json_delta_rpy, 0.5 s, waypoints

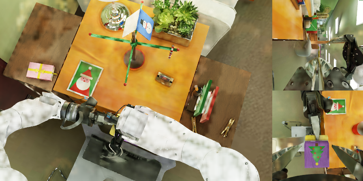R 309 32 182, 0 20 -98, 100 -1 -1, 108. L 310 72 139, 15 -99 0, 0 0 100, 2. Camera 224 -60 1336, 20 9 -98, 39 -92 0

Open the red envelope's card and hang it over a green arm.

{"right": {"position": {"x": 1.6, "y": 3.5, "z": -27.3}, "rotation": {"roll": -0.1, "pitch": -0.3, "yaw": 0.7}, "grip": 1.00}, "left": {"position": {"x": -0.2, "y": -0.2, "z": -0.1}, "grip": 0.00}}
